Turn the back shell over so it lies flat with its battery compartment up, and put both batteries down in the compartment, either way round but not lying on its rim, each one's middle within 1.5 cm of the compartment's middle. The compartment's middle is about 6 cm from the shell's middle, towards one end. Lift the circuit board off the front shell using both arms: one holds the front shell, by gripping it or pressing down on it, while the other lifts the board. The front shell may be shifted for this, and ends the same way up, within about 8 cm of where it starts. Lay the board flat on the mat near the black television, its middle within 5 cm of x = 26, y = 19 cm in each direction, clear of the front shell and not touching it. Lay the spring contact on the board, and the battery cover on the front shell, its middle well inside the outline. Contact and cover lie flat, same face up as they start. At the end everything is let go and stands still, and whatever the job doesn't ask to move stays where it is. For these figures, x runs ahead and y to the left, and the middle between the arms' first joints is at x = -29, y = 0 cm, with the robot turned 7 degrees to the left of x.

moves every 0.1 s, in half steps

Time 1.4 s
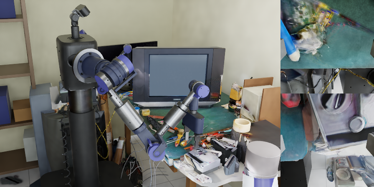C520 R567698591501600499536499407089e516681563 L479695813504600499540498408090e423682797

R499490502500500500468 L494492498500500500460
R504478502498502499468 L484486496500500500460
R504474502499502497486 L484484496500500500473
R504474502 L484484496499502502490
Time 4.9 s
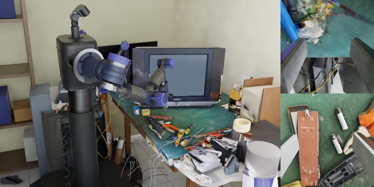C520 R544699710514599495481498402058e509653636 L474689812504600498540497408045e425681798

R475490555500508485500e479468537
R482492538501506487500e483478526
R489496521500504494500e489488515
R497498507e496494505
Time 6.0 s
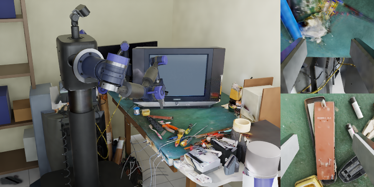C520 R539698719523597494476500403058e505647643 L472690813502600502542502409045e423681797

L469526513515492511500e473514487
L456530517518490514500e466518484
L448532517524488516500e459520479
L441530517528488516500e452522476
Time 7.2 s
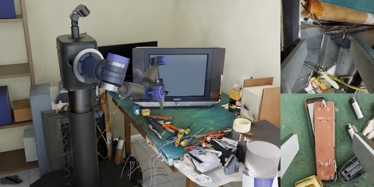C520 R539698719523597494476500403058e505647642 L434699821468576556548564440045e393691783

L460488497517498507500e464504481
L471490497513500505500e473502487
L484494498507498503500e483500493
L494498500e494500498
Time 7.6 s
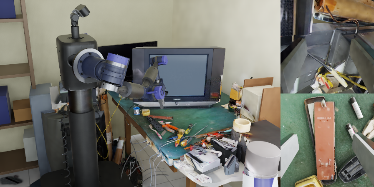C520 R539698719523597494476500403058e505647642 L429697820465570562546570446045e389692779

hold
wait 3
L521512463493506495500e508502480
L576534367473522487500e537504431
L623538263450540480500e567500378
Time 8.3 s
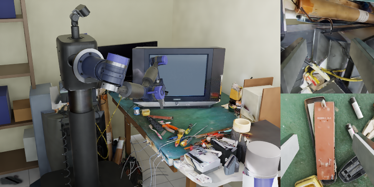C520 R539698719523597494476500403058e505647642 L440702800477581554543559432045e393692770

L629510205441548476500e579488353
L599476221448546479500e570476365
L556466311467532486500e546478409
L519482428487512495500e517490464
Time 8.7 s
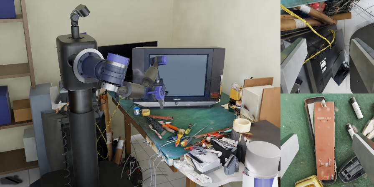C520 R539698719523597494476500403058e505647642 L458699752500596529526528408045e406688747

L503496488
hold
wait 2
L518500499500502494500e505500509
L562494495504510480500e522502531
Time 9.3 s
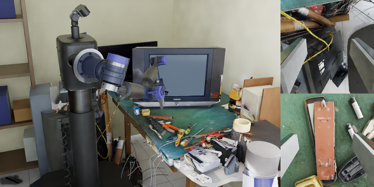C520 R539698719523597494476500403058e505647642 L461698751504595530526527407045e408688749

L612486485505518465500e545500559
L645480466503526456500e564494587
L654480446502534453500e574486606
L642488428498536456500e578474616
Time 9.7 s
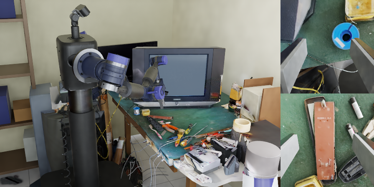C520 R539698719523597494476500403058e505647642 L492694741541588525515521403045e420686767

L613506419494536467500e577462618
L579528422491532479500e572454616
L548546440491526490500e561448605
L524554462492520499500e548450589
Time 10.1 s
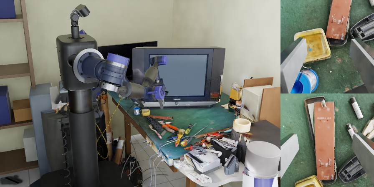C520 R539698719523597494476500403058e505647642 L507700726556582510497514401045e434678788

L508548481494512504500e533458567
L502532494497506503500e519474538
L502512501e507490516
L500502500
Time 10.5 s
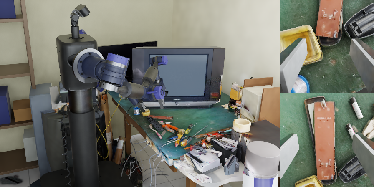C520 R539698719523597494476500403058e506647642 L508707724555583504491510401045e438672798

hold
hold
hold
R497512501500500504492 L500500500500498500460
R497524501503500508492 L500502500500500500460
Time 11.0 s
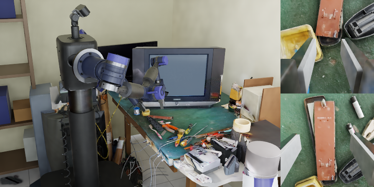C520 R539699719521598495475500403052e506647642 L508707724555583504492510401015e438672798

R497526501503500510500 L503504499500500500475
R498528499502500512500 L502504501500500500495e485514489
R497528501503500510500 L500502500e481516488
R497528501503500510500 L498504499
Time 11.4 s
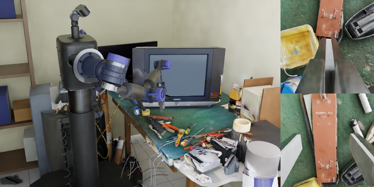C520 R539705719514599497475500403051e506649641 L508708724555583504491510401000e436674797

R496528500502500512500 L501508498
R498528499503500510500 L503510499
R498526499503500510500 L503510499
R497526501503500510500 L503510499e484514487
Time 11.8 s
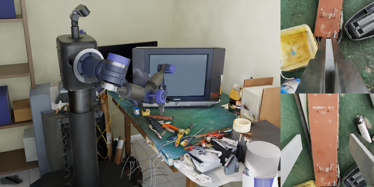C520 R538711719506600498475500403051e507649640 L509709724555583504491510401000e435674796

R497524501503500510500 L503510499e480516485
R498522499503500510500 L500510496
R498518499501500507500 L501508498
R500512500 L503512499
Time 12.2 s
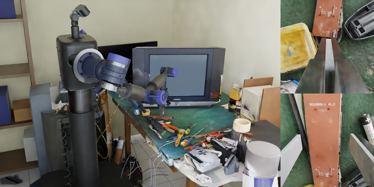C520 R538715719500600500475500403051e508650639 L510711723555583504491510401000e433677795

R499508502 L503514499
R499506502 L503514499e484512487
R498506499 L503512499e482514486
R500506500e509502495 L501512498
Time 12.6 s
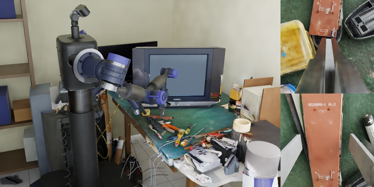C520 R538716719500600500475500403051e508650639 L510714723555583504491510401000e430678794

R500506500e509502495 L503510499
R503504499 L503508499
R500504500 L503508499
L501508498e487510488
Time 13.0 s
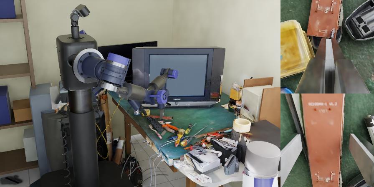C520 R538717719500600500476500403051e509650639 L511716723555583504491510401000e429679793

L501504498e485512485
R500502500 L501504498
R500504500 L500506500
L501506498
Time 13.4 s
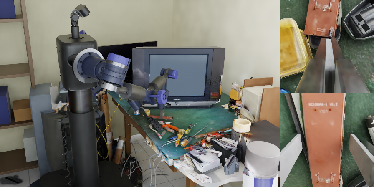C520 R538718719500600500476500403051e509650639 L511717723555583504491510401000e427680792

R498502499 L501504498
R500504500 L502504501
L502506501e487508488
R500502500 L501506498e486510486
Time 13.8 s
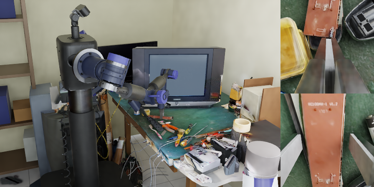C520 R538718719500600500476500403051e509650639 L511718723555583504491510401000e426681791

L499504497
L500504500
L502504501
L500504500
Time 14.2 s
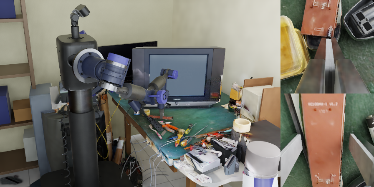C520 R538718719500600500476500403051e509650639 L511719722555583504491510401000e425681790

L500506500
L502506501e489508489
Le488508487
hold
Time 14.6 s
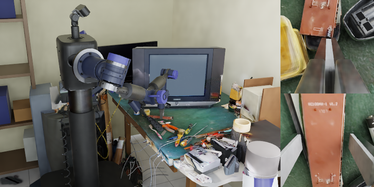C520 R538718720500600500476500403051e509650639 L511719722556583504491510401000e424682789

hold
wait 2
L501504498
L500506500
hold
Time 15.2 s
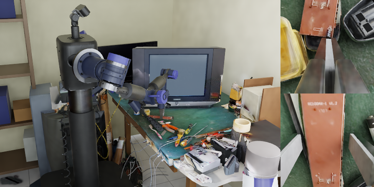C520 R538718720500600500475500403051e509650639 L512719722556583504491510401000e424682789

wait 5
L498504499
L498504499
L500504500
hold
hold
hold
hold
R498502499500500500495
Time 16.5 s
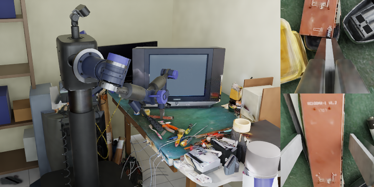C520 R538718720500600501475501403050e509650639 L512719722556582503491510401000e423683789

R498502499500500500495
R500502500500500500493
R501502498500500500493
R499502497500500500493
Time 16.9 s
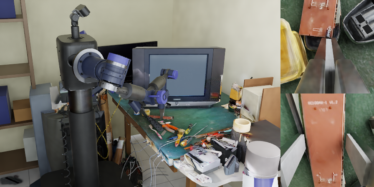C520 R538718720500600501475501403043e509650638 L512719722556582503491510401000e423683789

R499502497500500500495
R498500499499500502495
R503498497499500502507
R510496496
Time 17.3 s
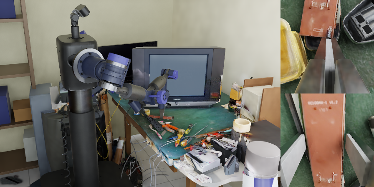C520 R538718720499600501475501403043e510650638 L512719722557582503491510401000e423683789

R517490494
R521486496
R519482495
R517478496
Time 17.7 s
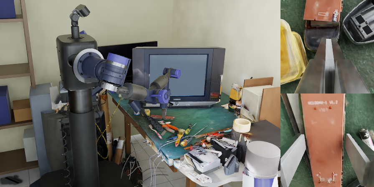C520 R542716718499600500475500403043e512649638 L512719722557582503491510401000e423683789

R514482497
R512480498
R510476497
R509478499
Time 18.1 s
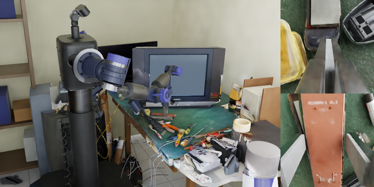C520 R545711717499600500475500403043e514647638 L512719722557582503491510401000e423682789

R506488500
R502496501
hold
hold
R499502513503494499500 L496496500
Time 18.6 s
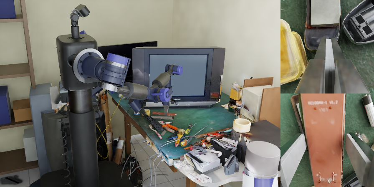C520 R545710718500600500476500403043e514647638 L512719722556582503491510401000e423682789

R500502526507486499500 L492488499
R499502528510486497500 L492486499
R500502522507490499500 L496488500
R500504522507488499500 L494484500
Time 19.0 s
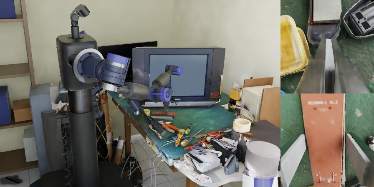C520 R546711723500600506486506401043e514646639 L510717722556583504492510401000e423683789

R501502524509486499500 L490476498e494506483
R500502526509486499500 L490474498e491508479
R501504524507490499500 L490480498
R502506522507496499500 L494486500
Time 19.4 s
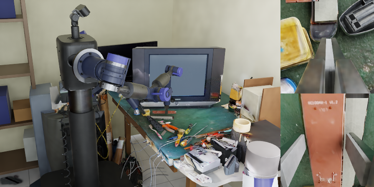C520 R546711728501599513494513401043e514646639 L508713722555583503491510401000e423683786

R500508526506498500500 L497490501
R500508526506500500500 L498490499
R500508526507500499500 L498490499e493506484
R500510526507500499500 L497490501e490508483
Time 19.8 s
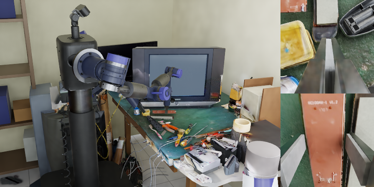C520 R546714734501598518495518402043e513645640 L508710722556583504491510401000e422684785

R500510526506500500500 L496492498
R500510526508500501500 L496492498
R500506522506500500500 L498492499
R500514511 L498488499500500500540
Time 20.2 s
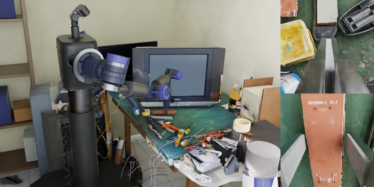C520 R546716738501598522495522403043e512644641 L507709722556583504491510401008e422684783

R499520502 L497480501500500500540e498504480
R500512500 L498488499500500500540e491506479
R500508500 L498492499500498500524
R500508500 L500490500500500500509
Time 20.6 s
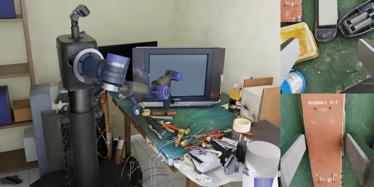C520 R546718739501598522495522403043e512644641 L507706722556583504492510401061e421685780

R500504500500500500514 L500490500
R500500500500500500510 L500488500
R499494497 L500490500e493506480
R499490497 L500494500e489506478
